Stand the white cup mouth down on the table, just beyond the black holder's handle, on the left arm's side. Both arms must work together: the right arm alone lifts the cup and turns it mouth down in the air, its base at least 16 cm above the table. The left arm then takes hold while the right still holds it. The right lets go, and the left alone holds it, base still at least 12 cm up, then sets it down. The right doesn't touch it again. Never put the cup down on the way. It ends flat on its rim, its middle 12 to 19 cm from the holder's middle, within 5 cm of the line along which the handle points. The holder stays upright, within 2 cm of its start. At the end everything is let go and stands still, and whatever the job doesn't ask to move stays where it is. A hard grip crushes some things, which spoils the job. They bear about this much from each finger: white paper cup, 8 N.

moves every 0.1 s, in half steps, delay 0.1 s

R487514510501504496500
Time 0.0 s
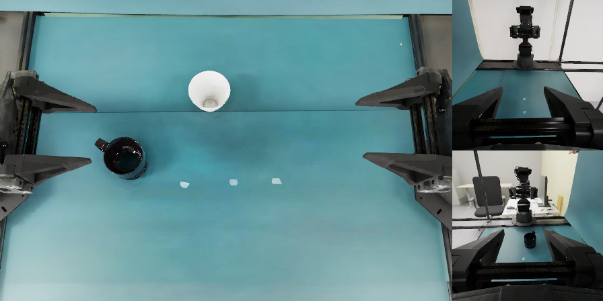C574 R546616287400493501501501600064 L462621288600502501501497400065

R472528521501508490500
R458544533499512486500
R453552539499512486500
R452546540500512487500
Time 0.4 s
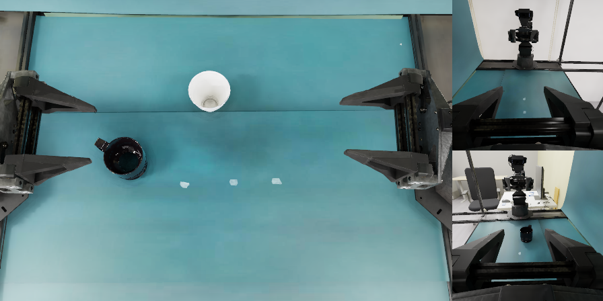C574 R542623291400501505505501600064 L462621288600502501501497400065

R453546542499512489500
R455544540498512490500
R458546540498512490500
R459546541498512490500
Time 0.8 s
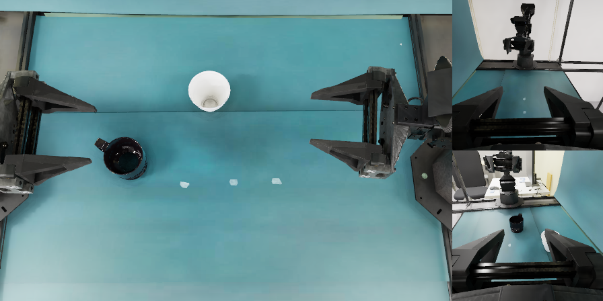C574 R534634298401511512512500599064 L462621288600502501501497400065

R462546544498512490500
R465546544499512492500
R465548544499510492500
R466552542499510492500
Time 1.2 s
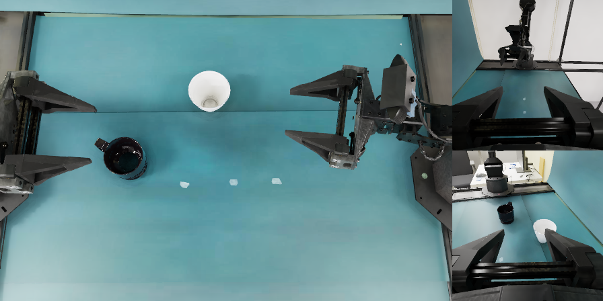C574 R528646305404520519519500598064 L462621288600502501501497400065

R468550541500510494500
R470552540500510494500
R470554540500508494500
R472554539498508496500
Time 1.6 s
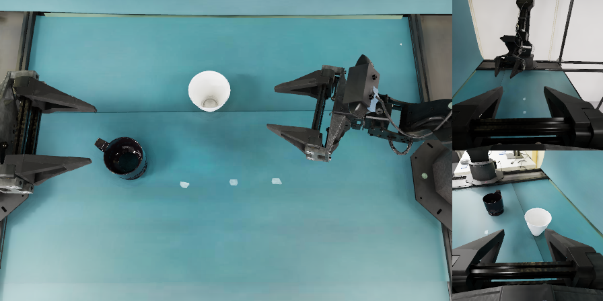C574 R524658311407528524525500597064 L462621288600502501501497400065

R471552536498508496500
R473546532498506499500
R474540527500506500500
R478528523500504500500
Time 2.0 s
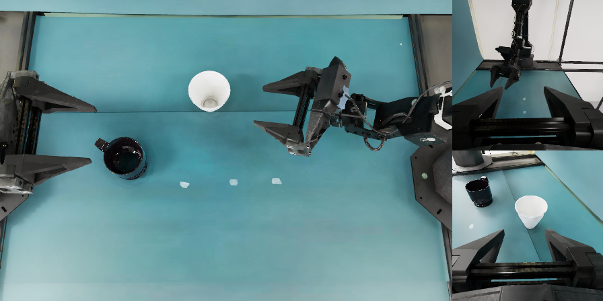C574 R520670317410533527529500596064 L462621288600502501501497400065

R481512516
R483508514
R484506513
R484502510
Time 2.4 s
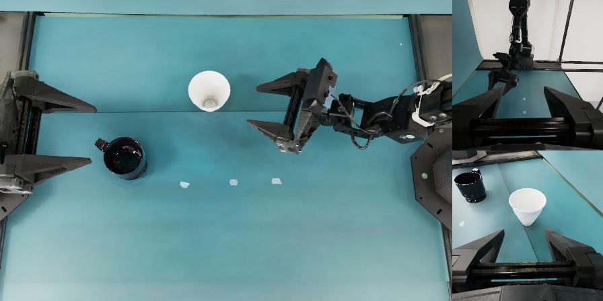C574 R517676320411535528530500595064 L462621288600502501501497400065

R485498508
R485498508
R485498508500502506500
R485498508
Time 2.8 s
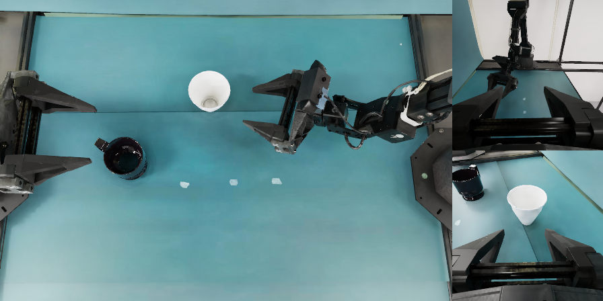C574 R516679320411535528530499596064 L462621288600502501501497400065

R486494507
R490488505
R492486503
R493484505
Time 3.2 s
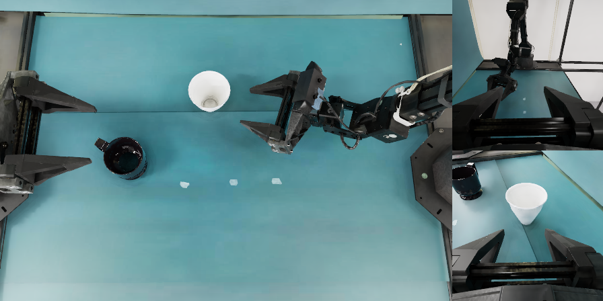C574 R515681321411535528530500595064 L462621288600502501501497400065

R492482503
R493482505
R495482503
R495482503
R496486502
R497488503
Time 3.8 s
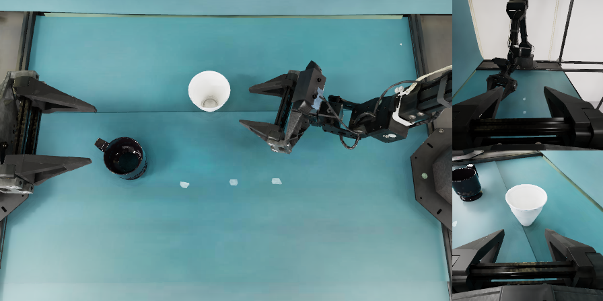C574 R514680321410534528530500595064 L462621288600502501501497400065

R499492502
R500494500
R500498500
hold
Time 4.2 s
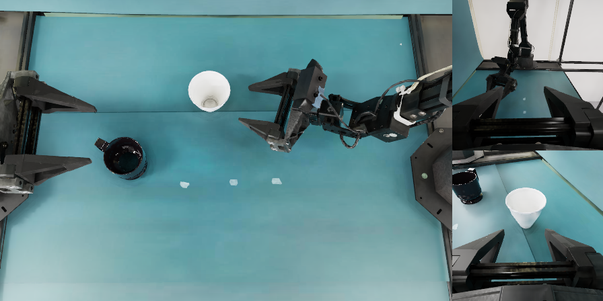C574 R514679321410533529530500595064 L462621288600502501501497400065

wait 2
R479520509
R457540516500502497500
R461546514
R460546513
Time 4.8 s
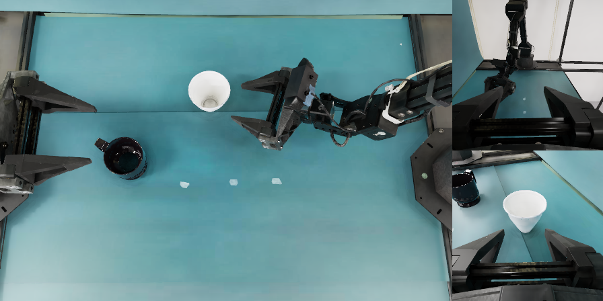C574 R510681323410532529531500595064 L462621288600502501501497400065

R457544513
R457540513
R462536510
R469532508
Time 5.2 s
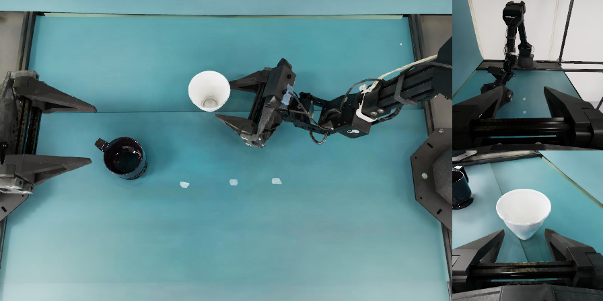C574 R502686326410532530532500595064 L462621288600502501501497400065

R480528504
R483522504
R485518503
R485518503
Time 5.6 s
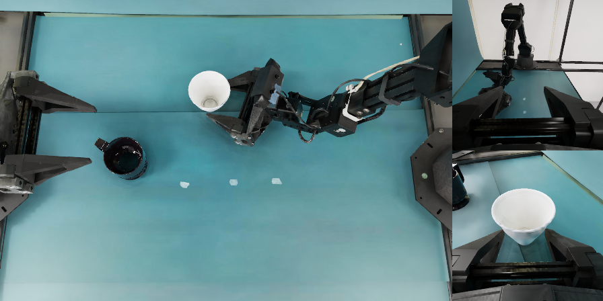C574 R498689328410532530532500595064 L462621288600502501501497400065

R487520502
R486518501
R487516502
R492514501
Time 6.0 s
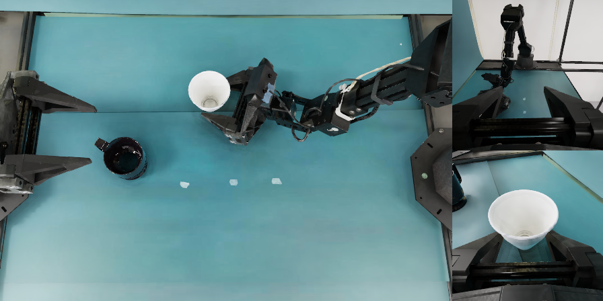C574 R495690328410533530532500595064 L462621288600502501501497400065

R497512497
R500512497
R500510497
R500510497
R500510497
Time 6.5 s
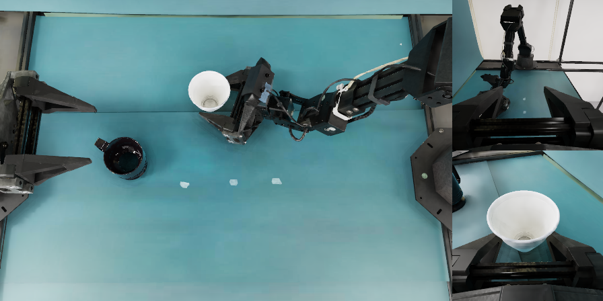C574 R495690329410533530532500595064 L462621288600502501501497400065

R500508497
R501506498
hold
hold
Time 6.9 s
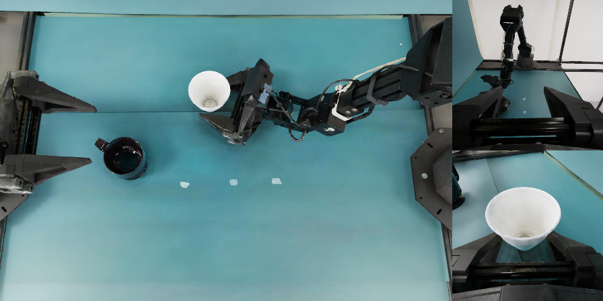C574 R495692329411534530532500595064 L462621288600502501501497400065

hold
R498500499500500500495
R501502498500500500495
R500500500500500500495
R500500500500500500495
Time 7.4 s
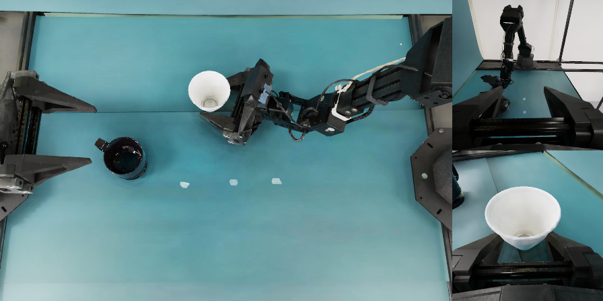C574 R495692329411534530532500595060 L462621288600502501501497400065

R500500500500500500495
R500498500500500500495
R500500500500500500495
R500498500500500500495
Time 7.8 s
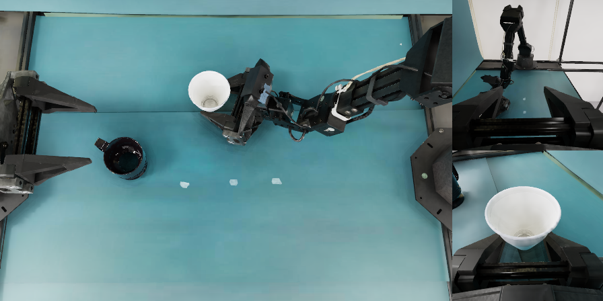C574 R495692329411534530532500595053 L462621288600502501501497400065

R500500500500500500495
R500500500500500500495
R500500500500500500495
R500500500500500500495
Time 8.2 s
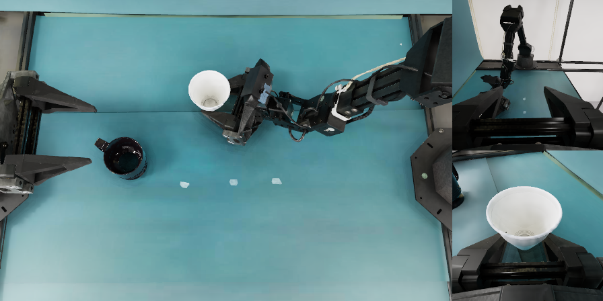C574 R495692329411534530532500595049 L462621288600502501501497400065

hold
R500498500500500500507
hold
hold
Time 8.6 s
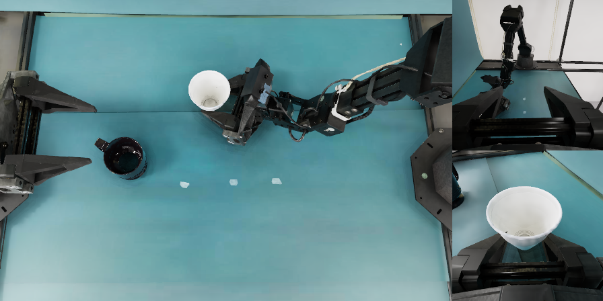C574 R495692329411534530532500595048 L462621288600502501501497400065

hold
R497486500503502505500 L505500497498502506500
R497476500506506511500 L512502492495504512500
R491454495502512523500 L520498486491504519500
R488440487498516530500 L526492483489506525500
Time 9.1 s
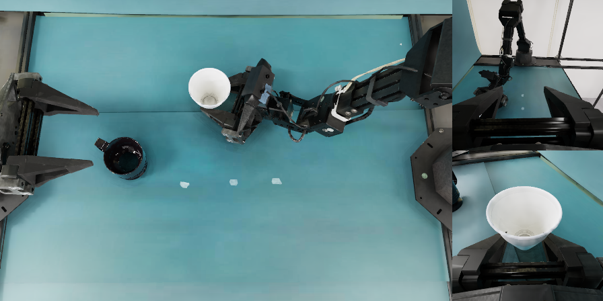C574 R494690330410530533535500594048 L463623287600508500500495400065

R482426482498516536500 L527492481487506531500
R474416478497518540500 L527494478485506532500
R477430483497514531500 L520494483489504525500
R469428481498512530500 L515492486490502523500
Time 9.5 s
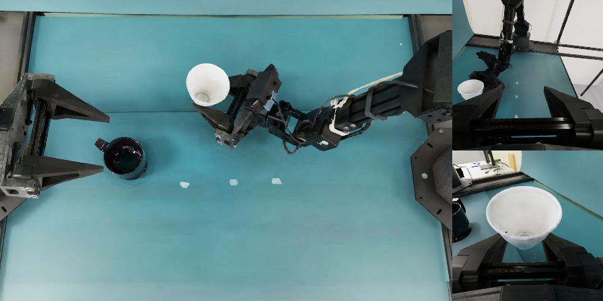C574 R491680327410514542543507590048 L467624285596526497501486401065

R463422481497512531500 L515490489492500525500
R460418479498510533500 L513490490492498525500
R455418472497508534500 L509490492493498523500
R453416472493508536500 L508488497495496524500
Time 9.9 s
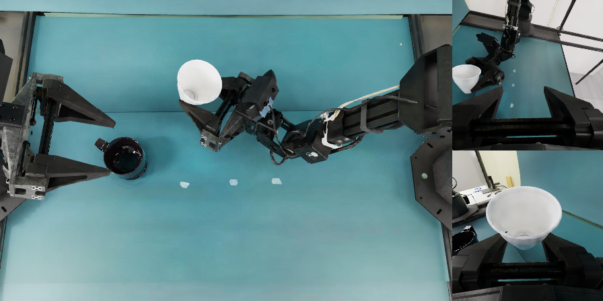C574 R486670324412500548548516587048 L469625284591542497506481402065

R452422469493508533500 L507488498493494523500
R452428469491506532500 L506486500495492524500
R449432467490506533500 L502486501495490524500
R451440471489504531500 L502486504496490523500
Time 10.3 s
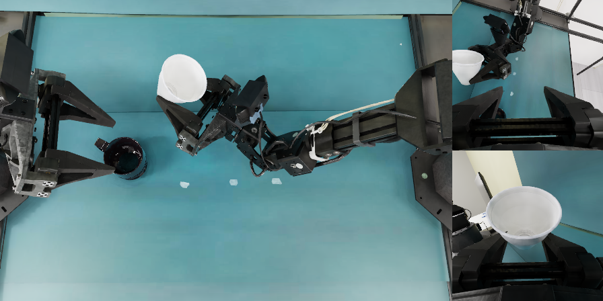C574 R478656320416485553548529583048 L469625285583556499515477404065

R449442467489502531500 L499486507497488521500
R447442467487500531500 L498484509497484521500
R449444467487500531500 L496482507499484520500
R451446465483498532500 L493482515499482523500
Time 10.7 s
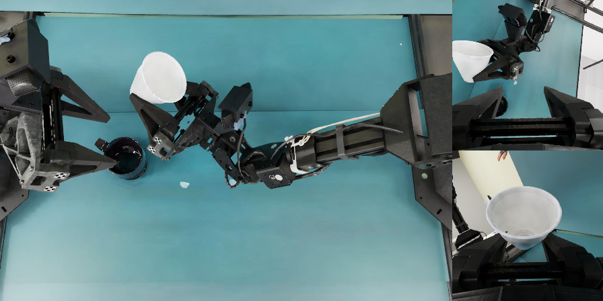C574 R469646315421475556543543579048 L468625287572569505528478407065

R451450468479494537500 L489482519498476527500
R468466475453482549500 L486480525498472527500
R485480484433472559500 L482478527501470527500
R494492495422466562500 L482478527502468525500
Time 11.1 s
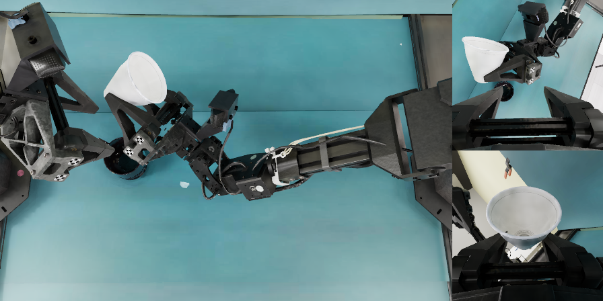C574 R463639311425468558523569569048 L465624291557581514546482413065

R497494497421464564500 L481480528503466524500
R497494495421464564500 L481482528503466521500
R497494495422464562500 L481484531504466520500
R497494495422464562500 L485492529504470517500
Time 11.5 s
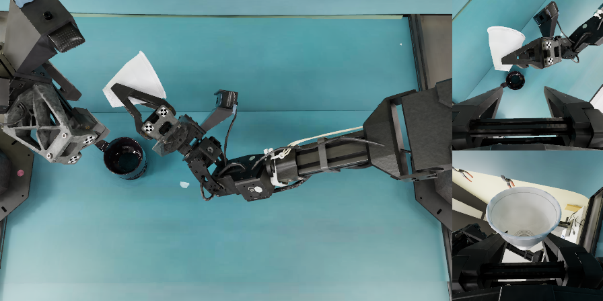C574 R462639311426467558477594523048 L461623296539589525566492426065

R497492495422466562500 L488498529505474512500
R497494495422466562500 L495504527503480508500
R497494495422464562500 L498506524503486505500
R497494495422464562500 L501508520503490503500
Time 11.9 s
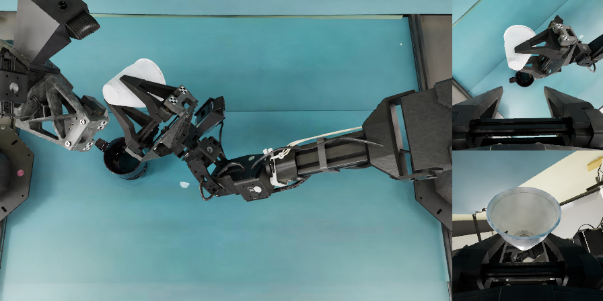C574 R463639312426468559442575468048 L459625300527591530576499436065

R497492495422464562500 L501508517503492500500
R495492493421464564500 L504512514
R497492492425466562500 L503516515
R497494492452476540500 L501510511
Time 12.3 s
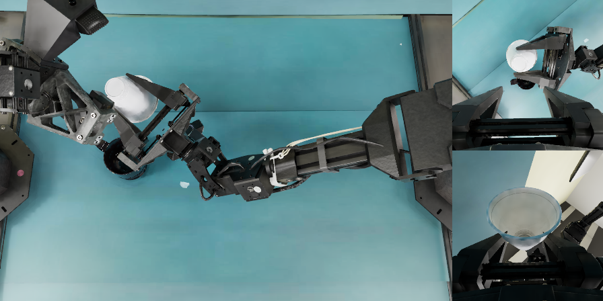C574 R463639312426468559434520428048 L460627302525592532579500439065

R497494492482488518500 L499508510
R497494492496496507500 L499508510
R497492492 L501512511
R497492492 L502512510
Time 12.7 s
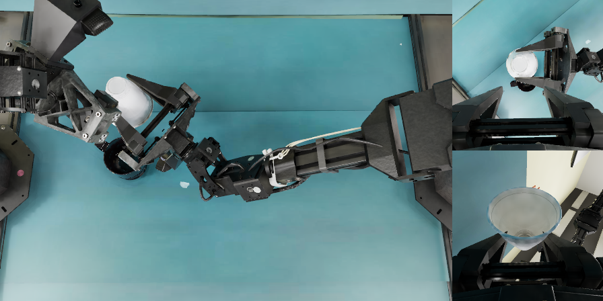C574 R462640312426468559437502422048 L461630303525592532579500439065

R497490492 L501512508
R498494493 L499506507
R498496493 L499502507
R500498497 L499498504
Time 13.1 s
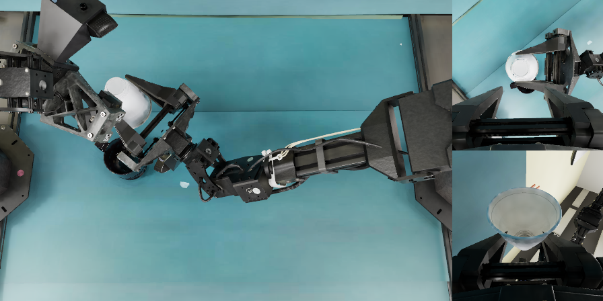C574 R462639311426467559438501422048 L461632304525592532579500439065

L499498504
L497496503
L497496503
L499496502
hold
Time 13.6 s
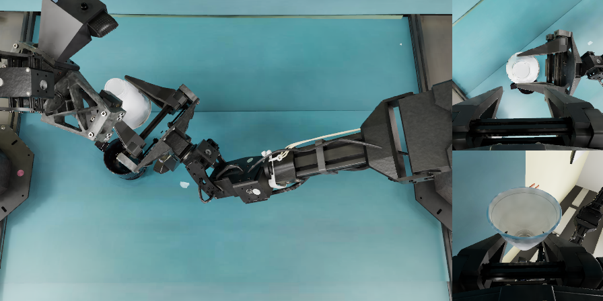C574 R462639311426466558438500422048 L461632305525591532579500439065

hold
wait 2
L506510511
L513520519501498498500
L514526523
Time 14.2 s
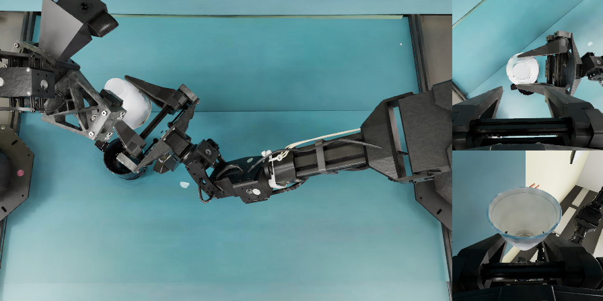C574 R462639311426466558438500422048 L461632305525591533580500439065

L514528520
L511522515
L508520512
L508520509
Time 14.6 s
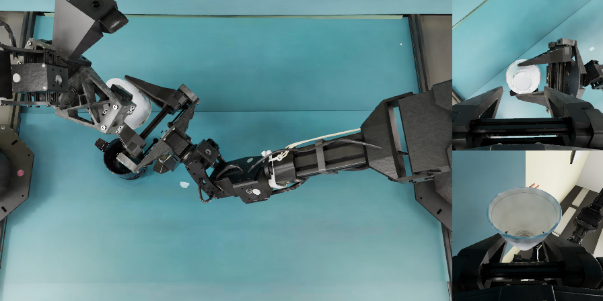C574 R462639311426466558438500422048 L463636308525591533580500440065

L506520508
L506520508
L505520510
L506516508
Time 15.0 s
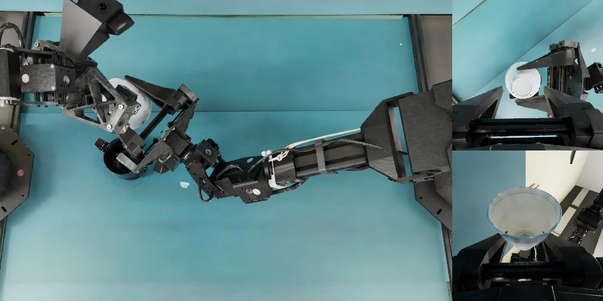C574 R462639311426466558438500422048 L464639309525591533580500440065

L503510505
L503508503
L502506501
L502504501
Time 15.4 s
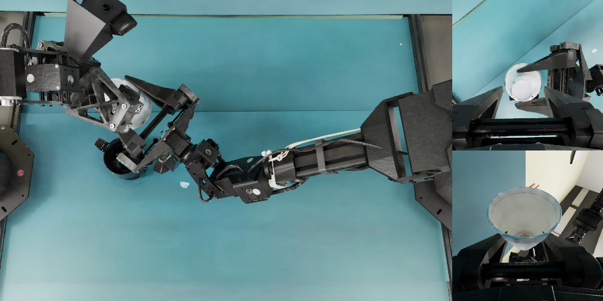C574 R462639311426466558438500422048 L465640310525591533580500440065

L500504503
L500504503
L500504503
hold
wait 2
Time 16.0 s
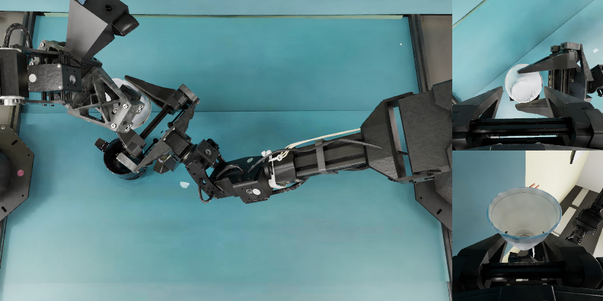C574 R462639311426466558438500422048 L465640310525591533580500440065

hold
L501500498500500500495
L500500500500500500495
L500500500500500500495
L500500500500500500495
L500500500500500500495
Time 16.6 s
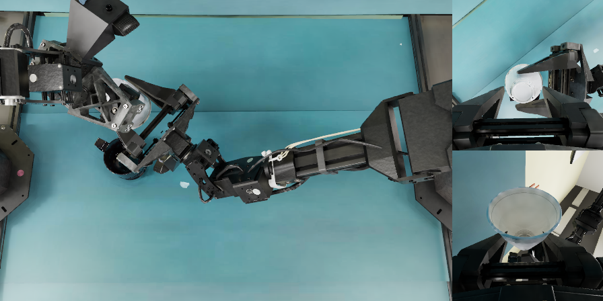C574 R462639311426466558438500422048 L465640310525591533580500440059

L500500500500500500495
L500500500500500500495
L500500500500500500495
L500500500500500500495
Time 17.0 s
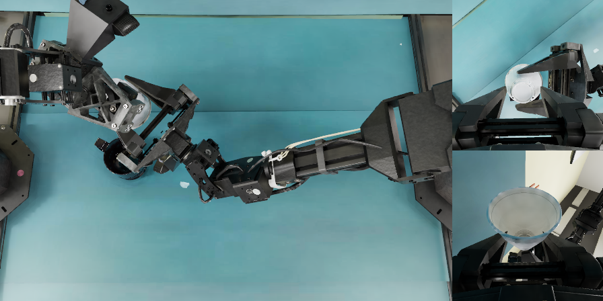C574 R462639311426466558438500421048 L465640310525591533580500440052

L500500500500500500495
L500500500500500500495
L501500498500500500495
L501500498500500500495
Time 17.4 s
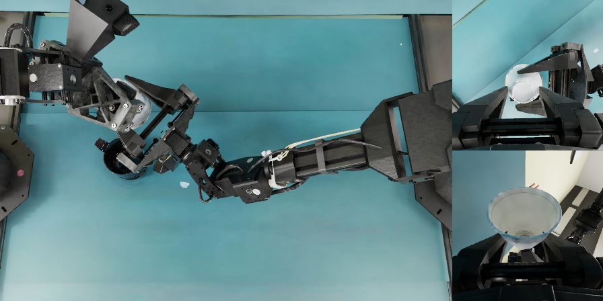C574 R462639310426466558438500421048 L465640310525591534580500440048

hold
L500500500500500500507
hold
hold
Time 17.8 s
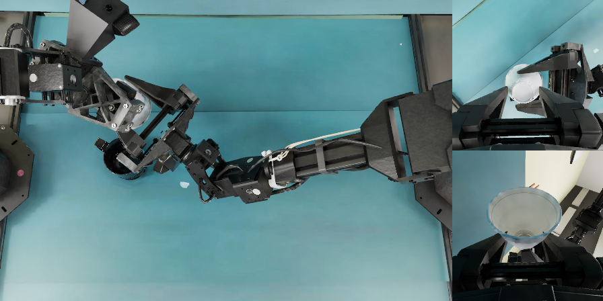C574 R462639310426466558438500421048 L465640310525591534580500440048

hold
R498500499501500498516
R499500502500500500516
R500500500500500500510
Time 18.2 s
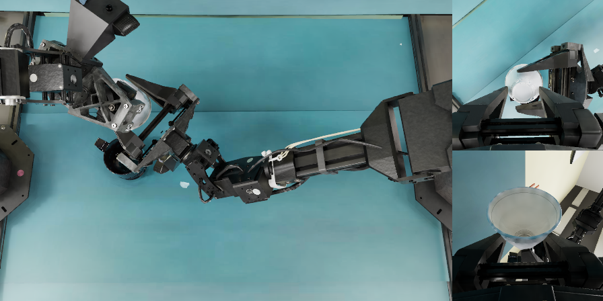C574 R462639310426466558438500421057 L465640310525591534580500440048

hold
hold
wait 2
R520498486
R540498469
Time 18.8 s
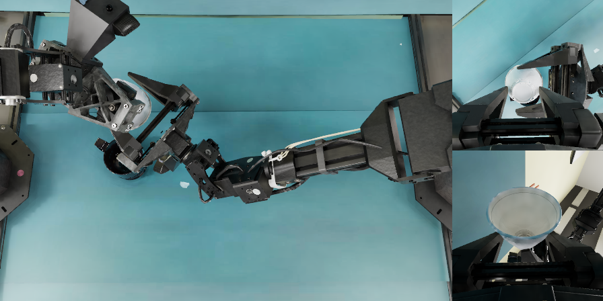C574 R462639311426467558438501422063 L465641310525591534580500440048

R560486454 L492502501
R568466443 L480508501
R567464447 L477510502
R569462451 L464516506
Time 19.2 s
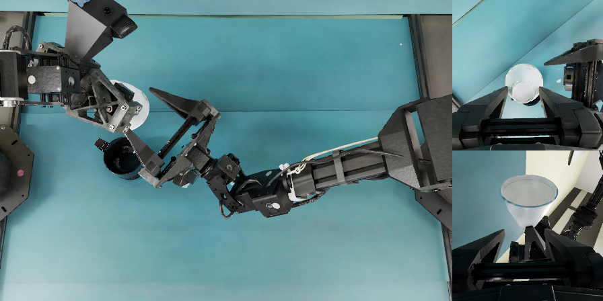C574 R472640304426468558438502422063 L463642310524591533580501440048

R572460456 L451522508
R571462461 L448524508
R561464466 L442534508
R552468471 L434540509
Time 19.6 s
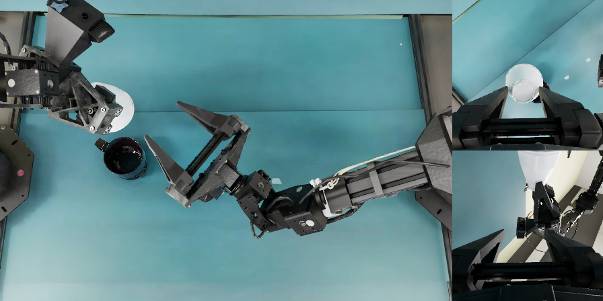C574 R483635297426467558438501422063 L455646311525591533580500440048

R545470475 L433542511
R530478484 L434546509
R516486490 L434552509
R508492497 L438550507
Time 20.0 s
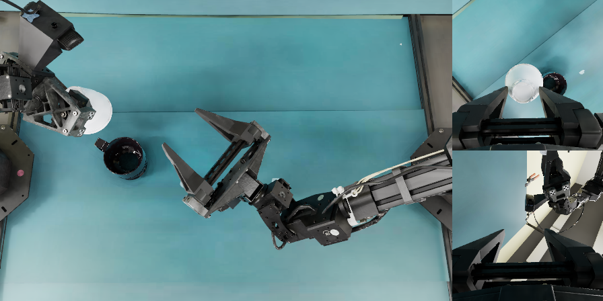C574 R489632293426467558438500421063 L444653313525591534580500440048

R506494500 L441554507
R504492498 L442562506
R504492498 L445562505
R504492498 L454566505
